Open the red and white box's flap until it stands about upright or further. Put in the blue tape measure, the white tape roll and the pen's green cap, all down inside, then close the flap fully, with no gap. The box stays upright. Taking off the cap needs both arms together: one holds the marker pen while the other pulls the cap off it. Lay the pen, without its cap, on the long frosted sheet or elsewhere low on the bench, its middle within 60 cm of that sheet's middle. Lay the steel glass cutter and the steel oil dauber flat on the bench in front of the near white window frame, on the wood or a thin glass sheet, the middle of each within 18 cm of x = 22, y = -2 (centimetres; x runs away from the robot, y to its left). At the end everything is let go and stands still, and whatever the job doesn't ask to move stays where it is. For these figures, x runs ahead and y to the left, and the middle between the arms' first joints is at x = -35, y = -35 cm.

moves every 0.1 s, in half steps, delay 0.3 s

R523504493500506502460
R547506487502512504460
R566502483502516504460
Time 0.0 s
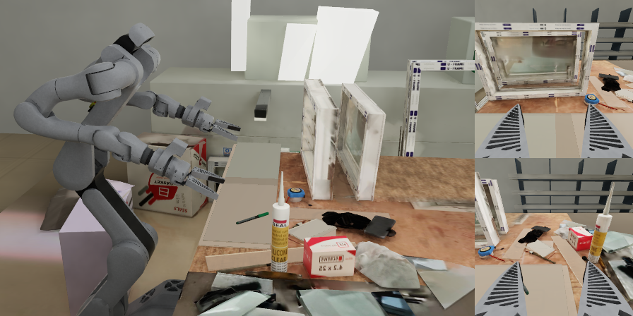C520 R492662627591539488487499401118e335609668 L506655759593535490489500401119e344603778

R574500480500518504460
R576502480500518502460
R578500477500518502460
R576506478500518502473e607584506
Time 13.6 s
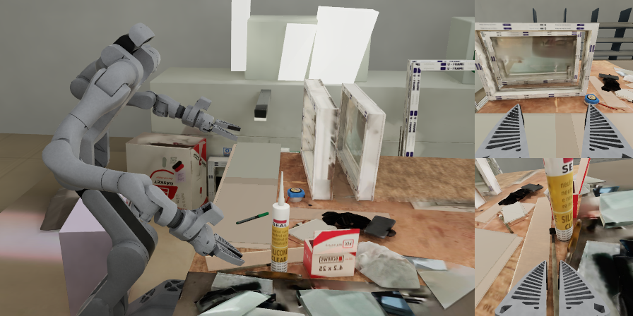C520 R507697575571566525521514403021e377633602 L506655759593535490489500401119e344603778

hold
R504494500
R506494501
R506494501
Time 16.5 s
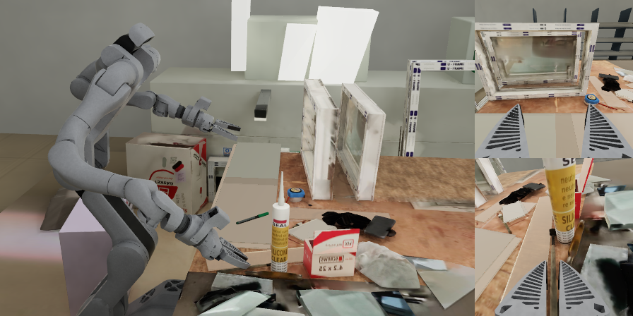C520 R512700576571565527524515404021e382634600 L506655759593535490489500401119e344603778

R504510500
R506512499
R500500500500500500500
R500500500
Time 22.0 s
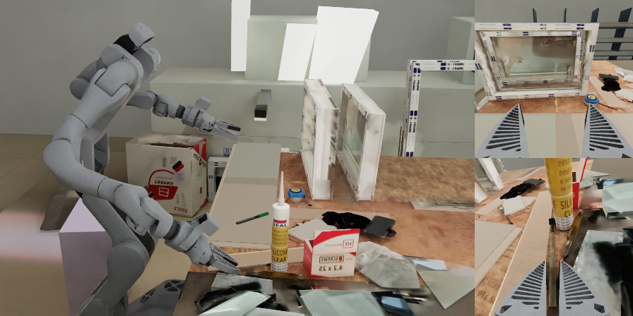C520 R504704575570565528524515404022e377633602 L506655759593535490489500401119e344603778

hold
R500500500
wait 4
R500500498500500500494
R500500498500500500494
R500500500500500500490
R500500500500500500492
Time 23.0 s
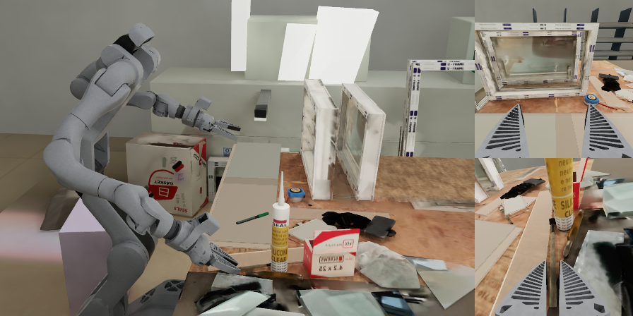C520 R504703575570566528524515404021e377633602 L506655759593535490489500401119e344603778

R500500500500500500493
R500500500500500500495
R500500500500500500495
R500500500500500500495
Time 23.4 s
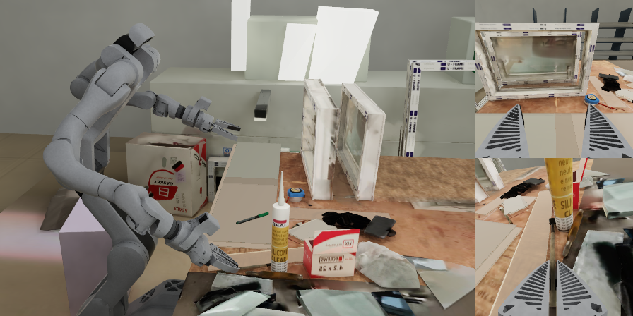C520 R504704575570566528524515404009e377633602 L506655759593535490489500401119e344603778

R500484500500500500504
R500470500
R497448508
R494436521
R494462519
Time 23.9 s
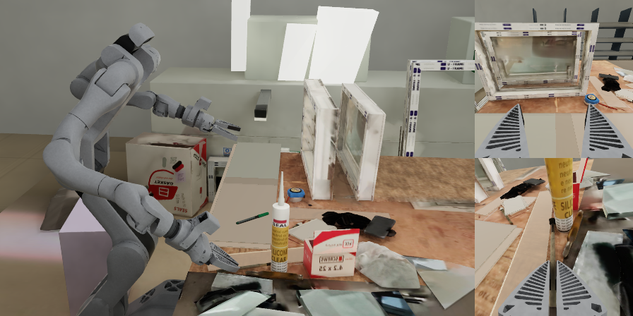C520 R504702574570566528524515404009e377633602 L506655759593535490489500401119e344603778

R495490511
hold
hold
hold
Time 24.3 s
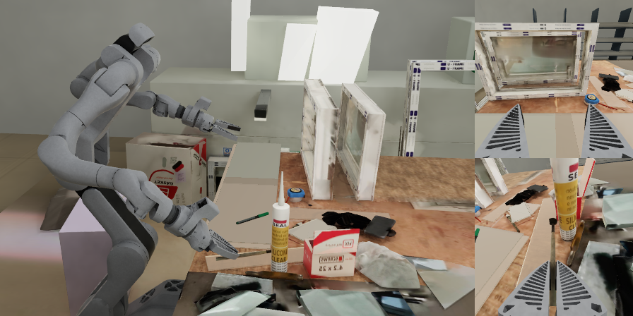C520 R503693577570566528524514404009e374630601 L506655759593535490489500401119e344603778

R503490526502498500500
R503484548500494500500
R503480564498490500500
R503480568496490500500
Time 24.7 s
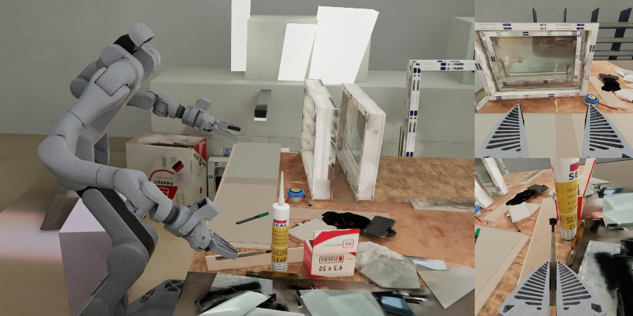C520 R503693577570566528524515404009e374630601 L506655759593535490489500401119e344603778

R508482572496490502500
R510484571498490502500
R514488575498488502500
R518490574498488500500
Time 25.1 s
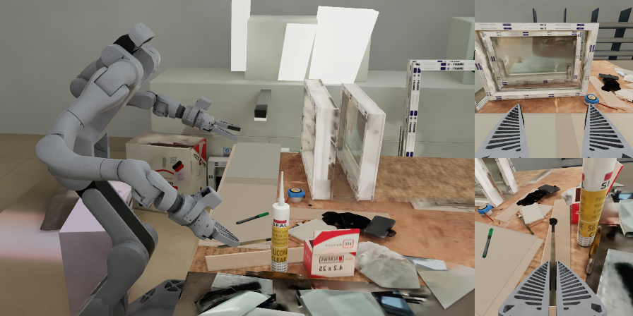C520 R505689590568567531530513405009e372630601 L506655759593535490489500401119e344603778

R522490576498488500500
R522492574498488500500
R524490574498488500500
R524490574498488500500
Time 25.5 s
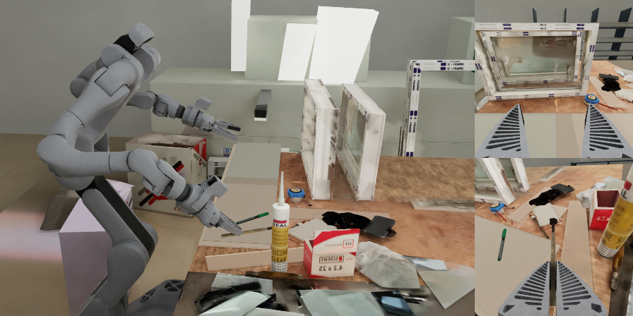C520 R507687604564568534537512408009e374630601 L506655759593535490489500401119e344603778

R526490572498488500500
R526490570498488500500
R526488572498488498500
R526488572498490498500
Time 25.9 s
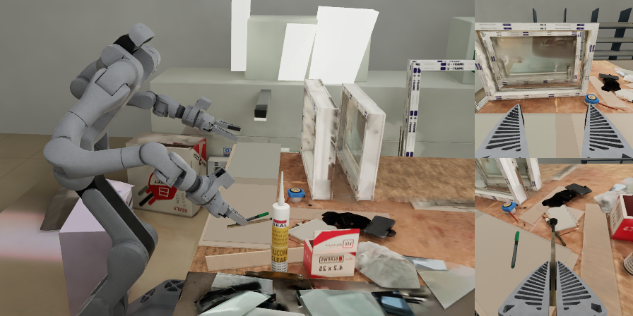C520 R511686618561569538544511411009e378631600 L506655759593535490489500401119e344603778

R526488572498490498500
R528486571498488498500
R528486569498488498500
R530486567498488498500
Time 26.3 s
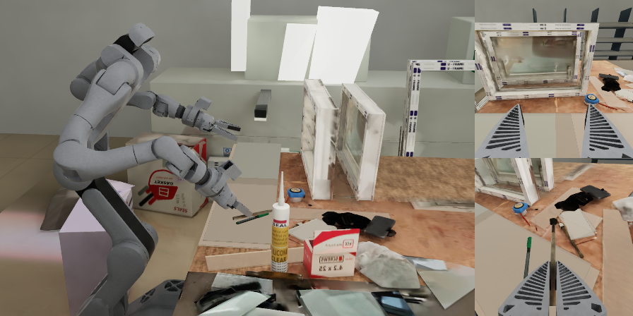C520 R515686632558570541550510414009e385633599 L506655759593535490489500401119e344603778

R530488569498488498500
R530488569498488498500
R530486567500490496500
R532486567500490496500e556502496
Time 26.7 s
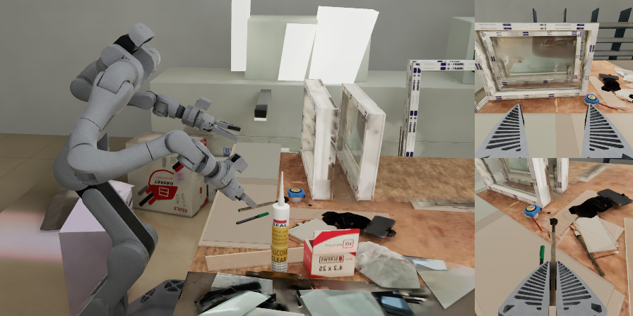C520 R519685645555571545556509418009e393635598 L506655759593535490489500401119e344603778

R530490569500488498500e558500496
R533490563498488496500
R533490563498490496500
R533490565500490496500
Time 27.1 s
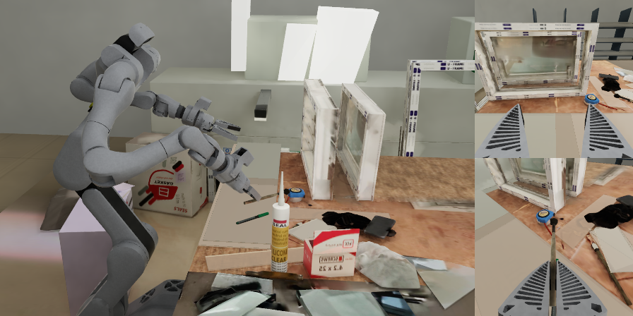C520 R523685661551571549563508423009e405638599 L506655759593535490489500401119e344603778

R537490562500490496500e561500509
R537494562498490496500e561496509
R537490564500490496500
R537488566502490496500
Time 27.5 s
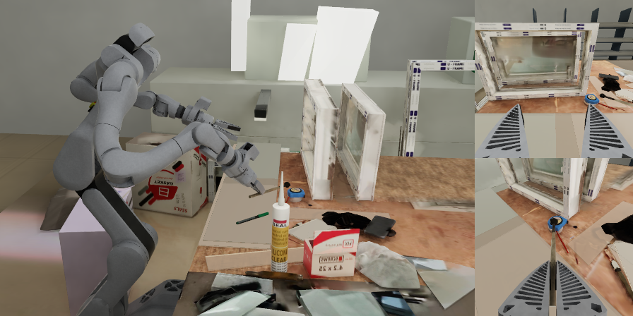C520 R527685675547571553569508428009e416639602 L506655759593535490489500401119e344603778

R535494565500490496500
R533496567500490496500
R533498567500490496500
R534498569500490496500e555492522
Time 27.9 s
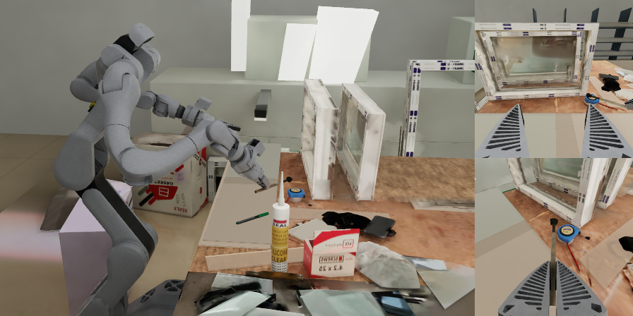C520 R533685689543571556575507434009e427640605 L506655759593535490489500401119e344603778

R536496570501490494500e553488520
R540492568501490494500
R538496568502488496500
R536496570501488494500
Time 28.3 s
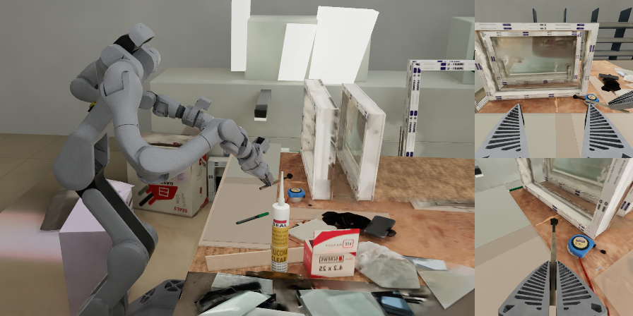C520 R537687702540571558579506439009e437640611 L506655759593535490489500401119e344603778

R536496570501490494500
R532498573502490496500
R534498571502490496500
R534500571503488494500
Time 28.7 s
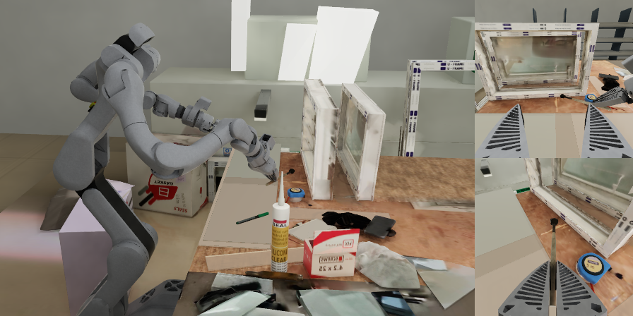C520 R542689716537570561584504446009e446638617 L506655759593535490489500401119e344603778

R532500573503488494500
R532500571501490494500
R532500573502490496500
R530502575502488496500
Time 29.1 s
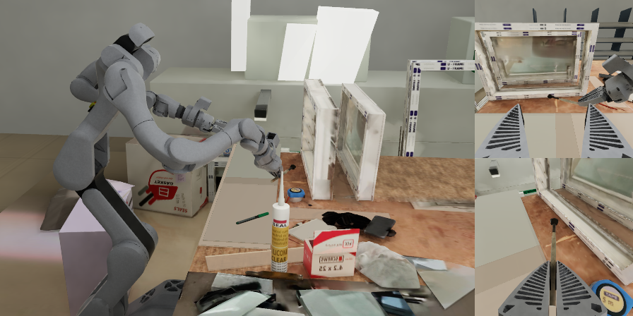C520 R547691729533569565588503452009e453637626 L506655759593535490489500401119e344603778

R530506573501490494500
R530510569501490494500
R517506544502494496500
R516510534
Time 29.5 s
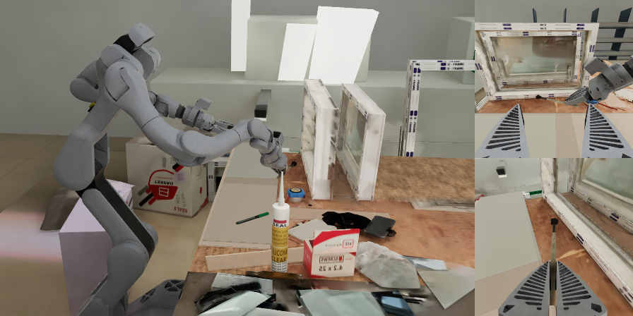C520 R552693743530568567591502458009e460634636 L506655759593535490489500401119e344603778

R516522532500496498500
R514522533
R513510525
R508510519
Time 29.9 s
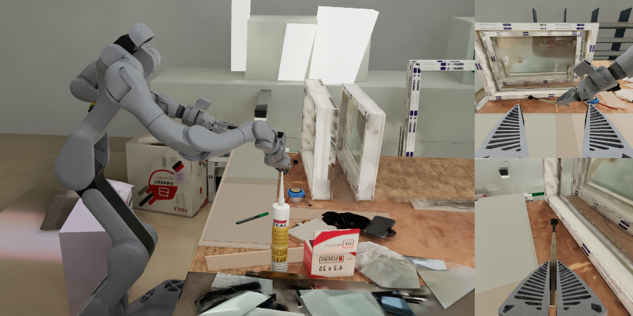C520 R556696752529567569592501461009e462633644 L506655759593535490489500401119e344603778

R506512515
R506512515
R506510513
R503508510
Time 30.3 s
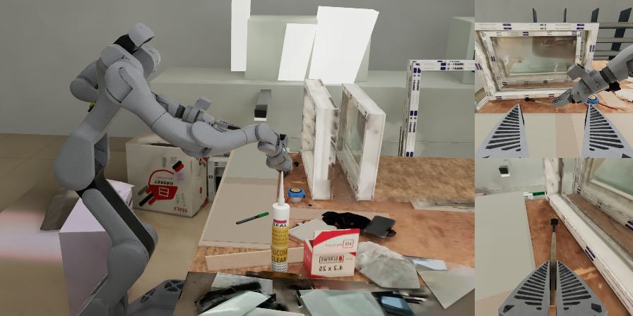C520 R558699756528567569592501462009e464631650 L506655759593535490489500401119e344603778

R503506508
R503506508
R503506510
R503506510
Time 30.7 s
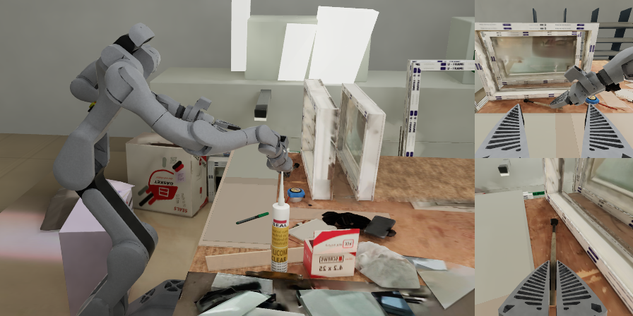C520 R558701758528566569592501462009e464631653 L506655759593535490489500401119e344603778

R503504506
hold
hold
hold
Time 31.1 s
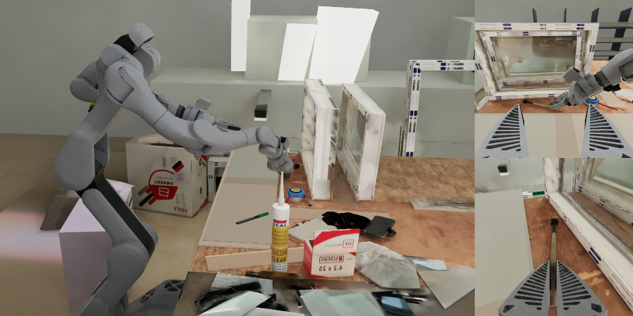C520 R559703759528566569592501462009e464630655 L506655759593535490489500401119e344603778

R502498502500498498540
R502496500500498498540
R501484494495494492540
R500470486491490489540
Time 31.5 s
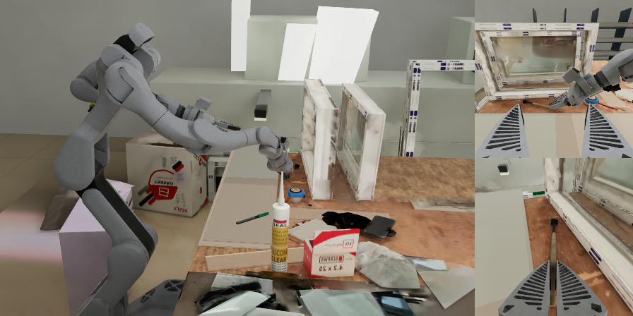C520 R559703759528566569593501462015e464630655 L506655759593535490489500401119e344603778

R501474474482484484530
R504482465478480480514
R506482463477478478500
R508480463477478478500
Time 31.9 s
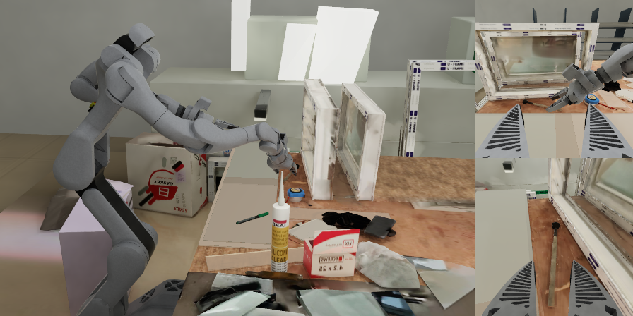C520 R558699759528567569594496466068e465630653 L506655759593535490489500401119e344603778

R508480463476476481500
R508478463476476481500
R510474467477476478500
R507476469480474480500
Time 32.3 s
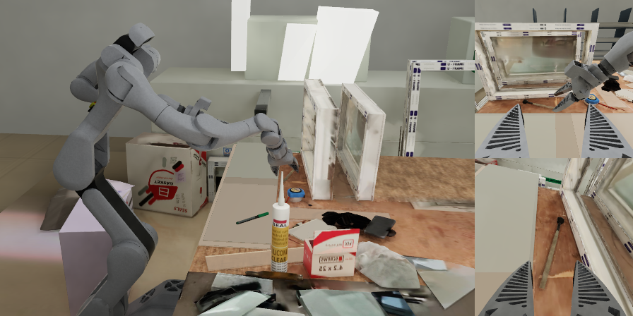C520 R558697752527574561596476486081e469625645 L506655759593535490489500401119e344603778

R507476469480474482500
R508476467478474482500
R508476467478472482500
R507476469478472482500
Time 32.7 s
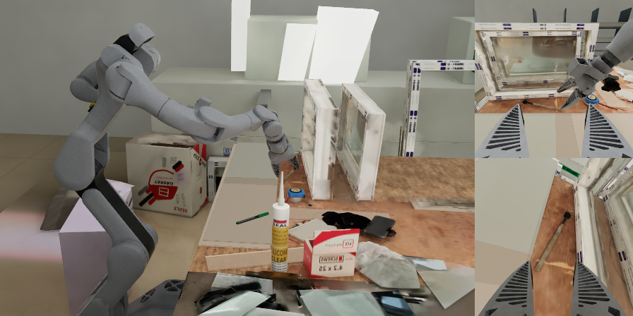C520 R558694746527580554593463508081e473619640 L506655759593535490489500401119e344603778

R506480467478472484500
R505482469478472484500
R506484467478472484500
R504486467478470486500
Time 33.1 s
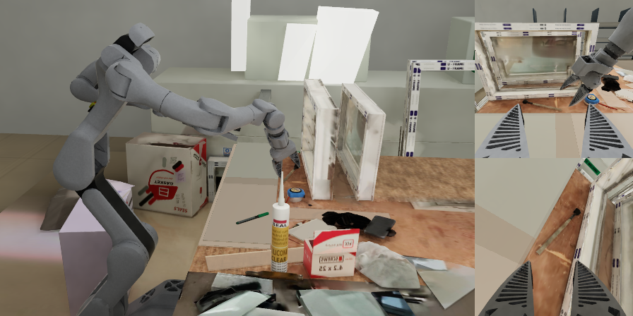C520 R558691740527585546584456532081e477612637 L506655759593535490489500401119e344603778

R504490465479470488500e510478495
R506492463479470488500e508480497
R502496466479470488500
R504498463477470488500
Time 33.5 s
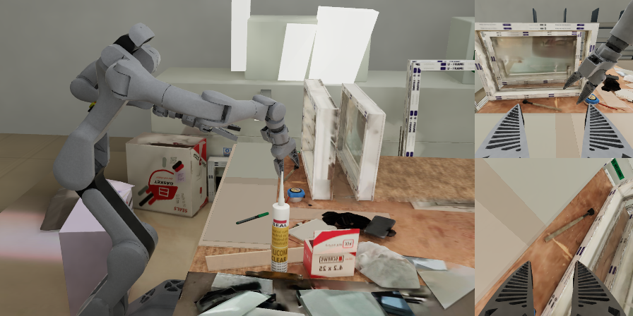C520 R558689733527589538570455556081e480606634 L506655759593535490489500401119e344603778

R504496463477470490500
R504496465479470492500
R504496467479470492500
R502498466477468492500
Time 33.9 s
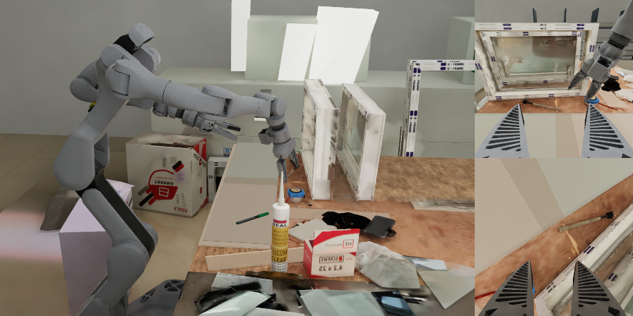C520 R558690725526592529553461576081e481601634 L506655759593535490489500401119e344603778

R502498468477468492500
R502496468477468494500
R500496466477468496500
R502498468479468496500
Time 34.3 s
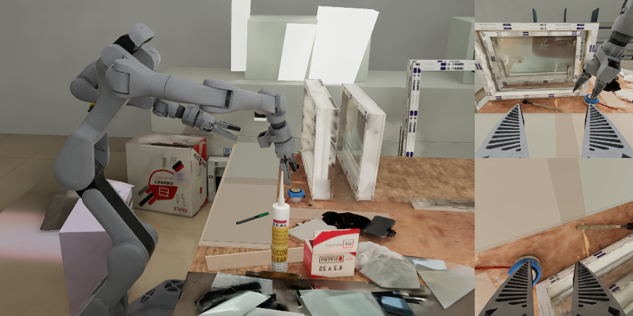C520 R558690718526595520532472590081e483596635 L506655759593535490489500401119e344603778

R502498480488480497500
R502498484490484497500
R502500482488482497500
R500498482488482499500
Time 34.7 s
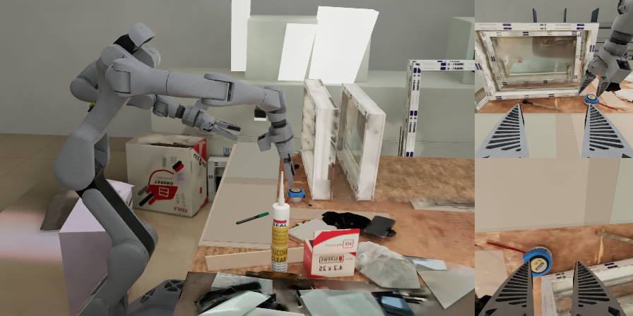C520 R557690711525596511512485598081e484592637 L506655759593535490489500401119e344603778

R501498490492488499500
R501498492494490499500
R501500490494490501500
R501500490494488501500
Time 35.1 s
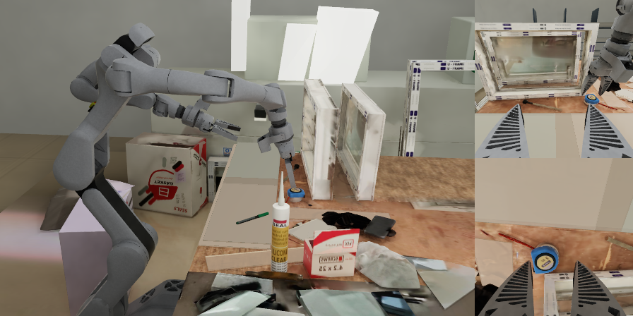C520 R557690708525597507501493600081e485590639 L506655759593535490489500401119e344603778

R501500490494490499500
R501500490492490499500
R499500492494492501500
hold
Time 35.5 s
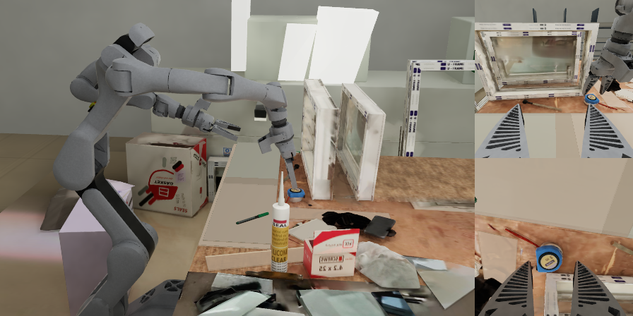C520 R558690706525597505494497600081e485589641 L506655759593535490489500401119e344603778

hold
hold
hold
R506516499
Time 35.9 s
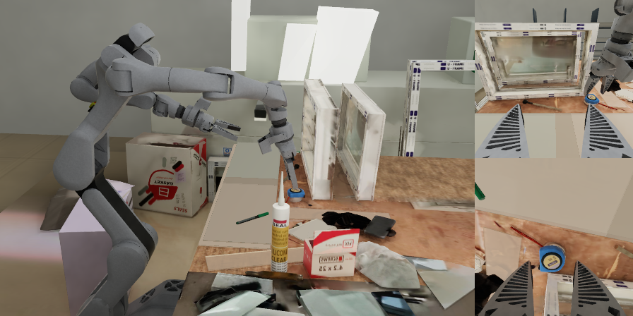C520 R557690704525597502489500599081e486589642 L506655759593535490489500401119e344603778

R508530501
R502538502
R498526502
R498520502
R500520502
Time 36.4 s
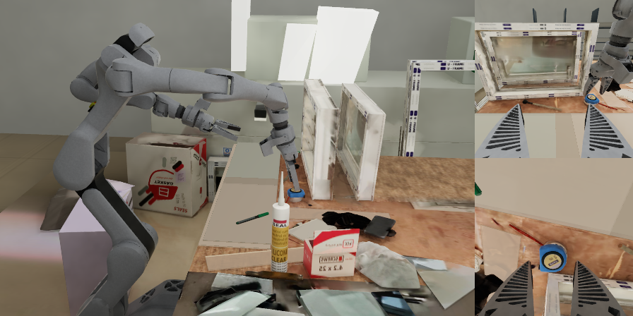C520 R559693704525597502489501599081e485590644 L506655759593535490489500401119e344603778

R500522500
R498520500
R498516502
R498514502
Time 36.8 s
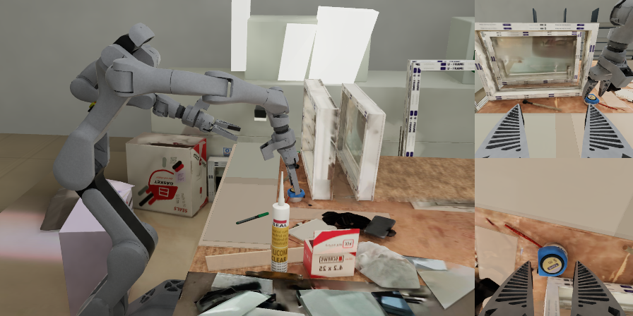C520 R560697704525597502489501599081e485593646 L506655759593535490489500401119e344603778

R498514500
R498516500
R498512500
R496508500
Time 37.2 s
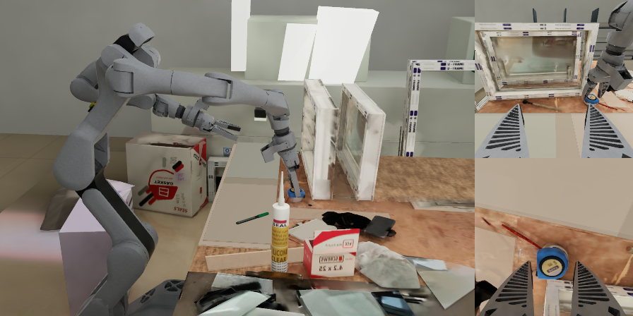C520 R561699704525597502489500599081e484594647 L506655759593535490489500401119e344603778

R496506500
R496506500
R496504500
R498504500
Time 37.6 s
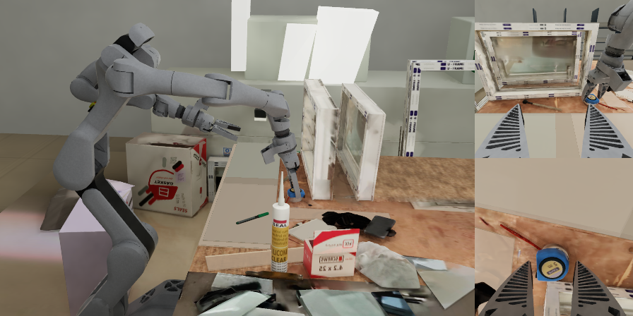C520 R561700704525597502489500599081e484595648 L506655759593535490489500401119e344603778

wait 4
R500500500500498498492
R500500500500500498492
R504498500500502498484
R504496500500500500484
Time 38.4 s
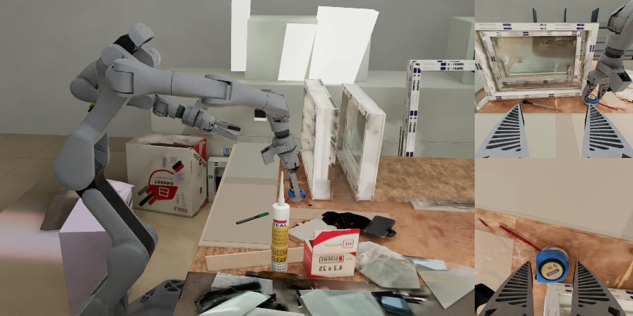C520 R560701704525597502489501599079e484595648 L506655759593535490489500401119e344603778

R500496502502500500484
R498498502500500500484
R502498500500500500492
R500498502500500500492
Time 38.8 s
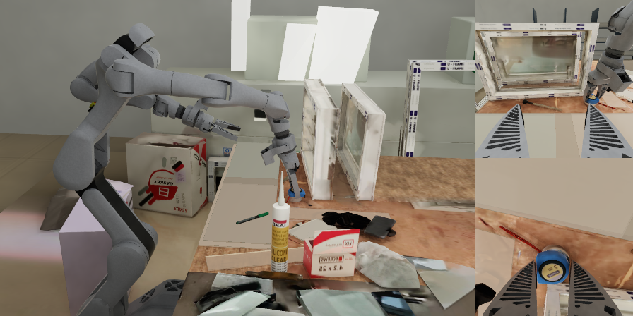C520 R560701704525597502489501599064e484595648 L506655759593535490489500401119e344603778

R496478502500500500492
R498456502
R506440501
R506438501
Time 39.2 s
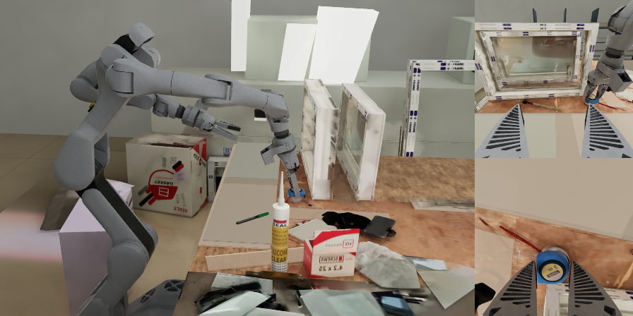C520 R560701704525597502488501599064e484595647 L506655759593535490489500401119e344603778

R504460502
R502484502
hold
hold
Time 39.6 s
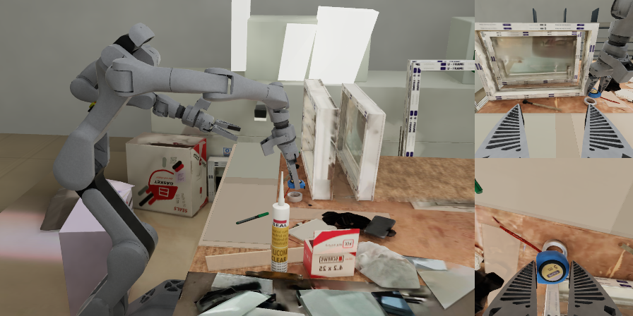C520 R560691704526597502489501599064e485590645 L506655759593535490489500401119e344603778

hold
R496492478502510502490
R493488453504518500490
R497486432504526498490
R496484428504530498490
R498484426504530498490
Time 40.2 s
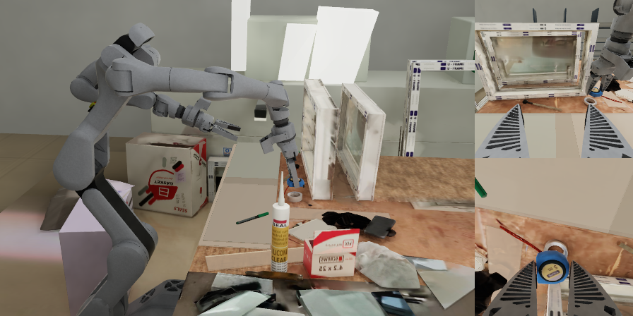C520 R559690702525597502492500600064e485588641 L506655759593535490489500401119e344603778

R496484426504530498490
R498484426504532498490
R500484426504532498490
R502486425504530496490e480474446
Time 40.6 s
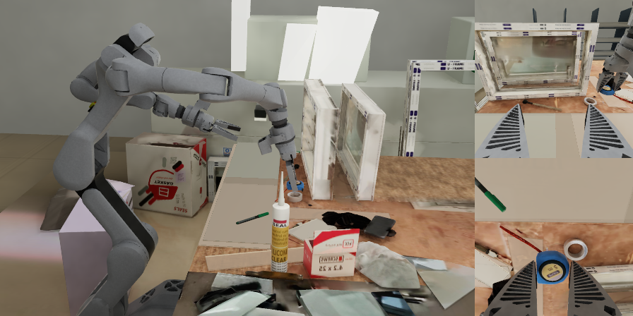C520 R557687688526597499511498599064e483586626 L506655759593535490489500401119e344603778

R502486425504530496490e480470448
R506484423504530496490
R506488423504530496490
R503494419502530496490
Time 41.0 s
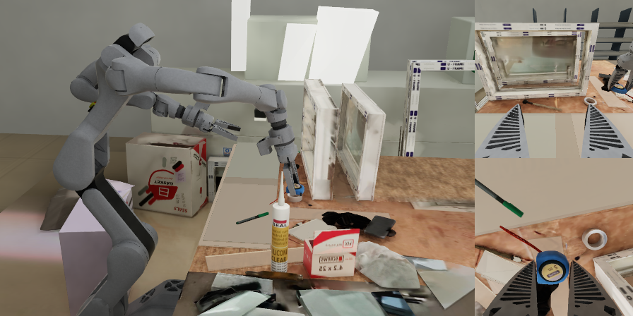C520 R556685674527596496532496595064e479584615 L506655759593535490489500401119e344603778

R503494419502532496490
R505496421504532496490e478482464
R505496421504530496490e478480468
R516488424503530494490
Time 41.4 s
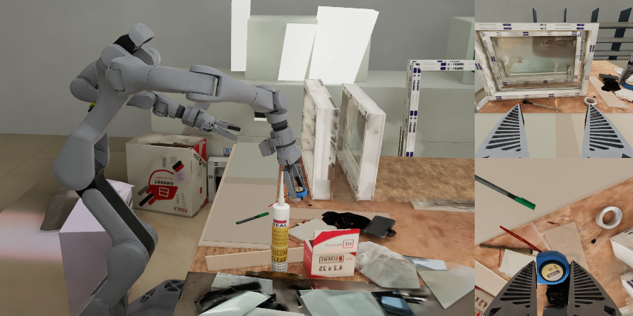C520 R557682660528596492550492586064e475581606 L506655759593535490489500401119e344603778

R514492422504530496490
R512498422504530496490
R513498420503530494490
R513500420503530494490
